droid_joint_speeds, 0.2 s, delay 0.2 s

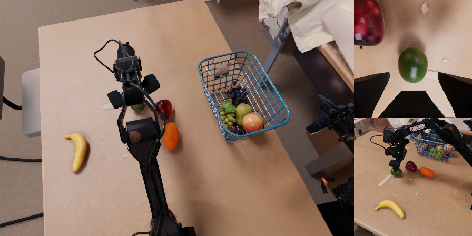R joints 0 142 115 -52 -2 -15, 519 5 76, 19 3 -98, -27 96 -2, 80. Camera 4 -15 842, 45 -13 -88, -26 -97 1

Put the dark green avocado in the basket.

[0.01, 0.04, -0.13, 0.24, 0.00, -0.02, 0.00]
